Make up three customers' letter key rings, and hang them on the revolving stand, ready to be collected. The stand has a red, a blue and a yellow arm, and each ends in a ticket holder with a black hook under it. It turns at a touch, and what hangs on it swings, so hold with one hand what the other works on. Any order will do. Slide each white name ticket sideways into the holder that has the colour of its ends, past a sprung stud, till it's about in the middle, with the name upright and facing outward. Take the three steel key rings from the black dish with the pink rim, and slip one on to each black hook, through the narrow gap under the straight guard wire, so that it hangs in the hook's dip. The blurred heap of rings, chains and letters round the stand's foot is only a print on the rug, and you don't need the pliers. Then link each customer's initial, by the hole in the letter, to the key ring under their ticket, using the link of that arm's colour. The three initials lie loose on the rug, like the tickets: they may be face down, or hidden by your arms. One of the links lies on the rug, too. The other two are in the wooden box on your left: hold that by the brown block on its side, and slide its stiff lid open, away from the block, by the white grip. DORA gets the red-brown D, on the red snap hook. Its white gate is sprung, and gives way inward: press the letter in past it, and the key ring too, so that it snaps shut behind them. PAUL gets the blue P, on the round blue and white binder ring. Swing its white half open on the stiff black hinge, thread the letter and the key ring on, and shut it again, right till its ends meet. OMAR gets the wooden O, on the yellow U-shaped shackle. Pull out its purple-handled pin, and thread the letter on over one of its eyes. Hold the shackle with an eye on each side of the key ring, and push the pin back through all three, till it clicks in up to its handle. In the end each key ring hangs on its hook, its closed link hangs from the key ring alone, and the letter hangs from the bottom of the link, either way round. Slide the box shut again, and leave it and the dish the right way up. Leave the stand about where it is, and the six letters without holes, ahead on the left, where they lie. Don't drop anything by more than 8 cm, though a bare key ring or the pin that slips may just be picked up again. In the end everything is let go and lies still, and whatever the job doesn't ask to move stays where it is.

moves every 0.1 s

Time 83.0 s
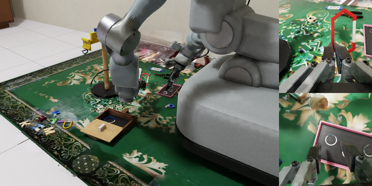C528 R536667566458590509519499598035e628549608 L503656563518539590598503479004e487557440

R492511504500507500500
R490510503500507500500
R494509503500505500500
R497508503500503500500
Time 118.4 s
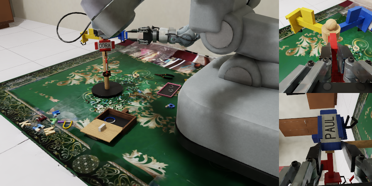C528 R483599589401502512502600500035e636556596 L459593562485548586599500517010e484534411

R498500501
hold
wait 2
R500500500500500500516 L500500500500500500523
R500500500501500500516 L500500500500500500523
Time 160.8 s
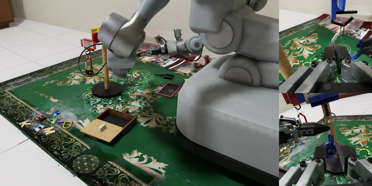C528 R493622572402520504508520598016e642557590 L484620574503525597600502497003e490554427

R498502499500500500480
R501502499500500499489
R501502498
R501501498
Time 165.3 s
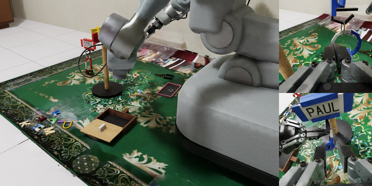C528 R495609575427568492508520598020e636543610 L484621574503525597600502497003e491554427

R508501500 L500503499500500500514
R505505500 L500501500500500500514
R504506501 L500501499500500500511
R504506501
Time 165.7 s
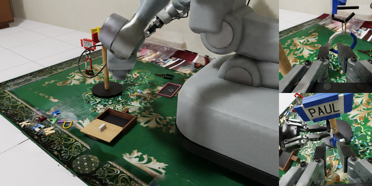C528 R496608574427568492507519598020e636541612 L484621574503524597600502497015e491554427

R504506501
R505506501
R505506501
R504505500 L500499494
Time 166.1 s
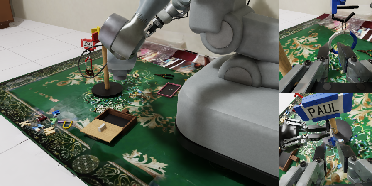C528 R496608575428568492507519598020e636540612 L484621573503524597600502497016e491554427

R504505500 L500498489
R504505500 L500497488
R504505500 L500497494
R504505500e497492507 L499497496
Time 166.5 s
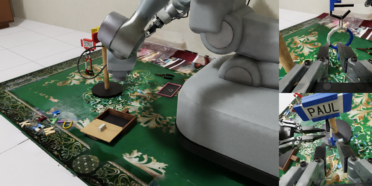C528 R496608574428569492507520598020e636540612 L484621570503525597600502497016e491552424

R503505500e496491509 L499497495
R501503501 L499497493
R501502501 L499496493
R502503502 L499496493
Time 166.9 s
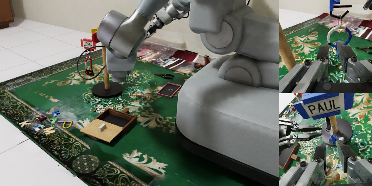C528 R497609574428569492507519598020e634538614 L484620567503525597600502497016e491551422

R501502502 L499497496
R501502501e498495505
R501502501e498495505
R502502502
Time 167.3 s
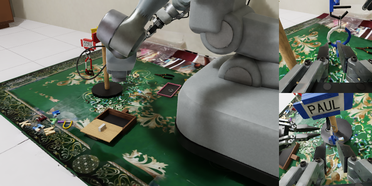C528 R497609574428569492507519598020e634537615 L484620566503525597600502497016e491551421

R502502501
R501502501
R501502501
R501502501
R501502500
R501502500
R501502501
R501502500
R501502500
R501502500
R501502501
R501502501
R501502500
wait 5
R514507505501499500532 L507495497499495499516
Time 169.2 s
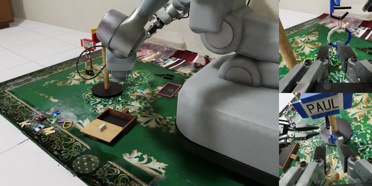C528 R497609575428569492507519598024e635536615 L483620566501525597600502499018e491550421

R526513509501499500532 L514490494498491498516
R535518510501499499523 L525487494498491498512
R523512505501499499507 L518490497499494499500
R523512505 L516487498499494498500
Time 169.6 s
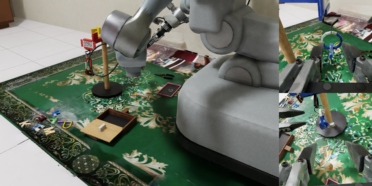C528 R508614578428569492506517598052e642529616 L489616564489528595599500511032e494549416

R527512507501499500500 L512485495498491498500
R535518510502499499500 L518479496498490498500
R524513506 L514485498499494499500
R524512506501499499500 L511483500500495498500
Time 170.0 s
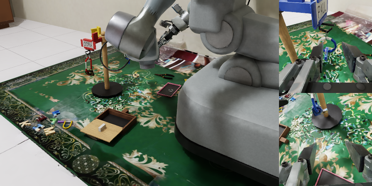C528 R518619581428569493505515599052e647522616 L493610562478531593597499523032e497549412

R528512508 L506482498498491499500
R536518511502499499500 L509476498498490498500
R524512506 L510482501499494498500
R524512505 L505482502499494498500
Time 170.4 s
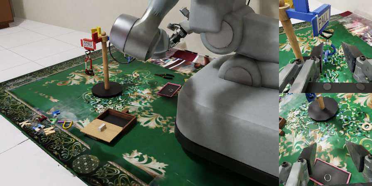C528 R528624585428569494504513599052e650516617 L495603561468535588594498535032e500550412

R527512508501499500500 L501480501498491499500
R536518511502499499500 L503474503499490498500
R524512507 L504482503500494498500
R524513506501500499500 L500483504500493499500
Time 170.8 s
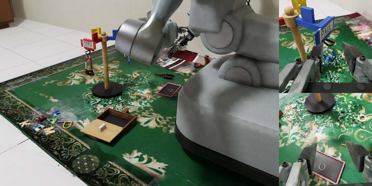C528 R538628588428569495503511599052e652511617 L494596562458537582589498546032e503554414

R527513508502499500500 L494482503498490499500
R536518510 L496476506499490498500
R525512507 L497483505499494499500
R524513508502499499500 L495486506499493499500
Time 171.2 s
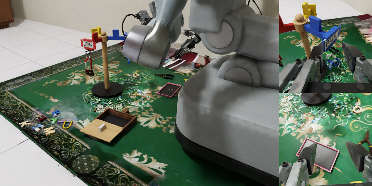C528 R548633591428569495502509600052e654508616 L492590563448541575582498557032e508560419

R527514509 L489485507498490498500
R536519511502499498500 L487480511499490498500
R525513507 L490485508500494500500
R524512507 L489490509500493500500e512514522
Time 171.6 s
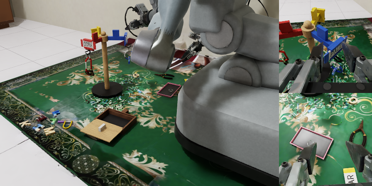C528 R558639594428570496501507600052e654507616 L488584566440543568574498567032e512567428

R527513508501499500500 L485493510498490499500
R535519511502499499500 L482492513498489498500
R524514507 L486495509499493499500
R523514507501499499500 L486498510499493499500
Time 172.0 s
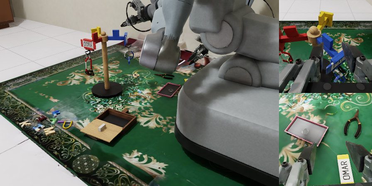C528 R568644597429570497501505600052e655507616 L483582569434546560566498575032e517572438

R526515508502499500500 L483501511497490499500
R534520510 L481499514498489499500e504509541
R524514506 L487500509498493499500e497504526
R522515507502499499500 L494499505
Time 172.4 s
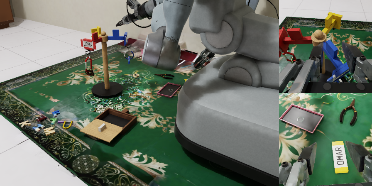C528 R578650601428570498499503600052e655510615 L477582573428549549556500583032e519576451

R525517508 L499500503
R531521509502499499500
R523516507
R518513505
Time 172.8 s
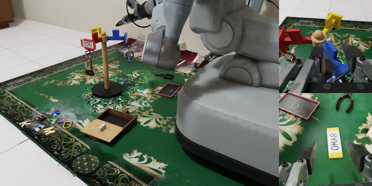C528 R587656603429570499498501600052e655513613 L477582573428549549556500583032e519576451

R515512505 Le494498500
R516512505501499500500 Le493498499
R513510504
R511508503
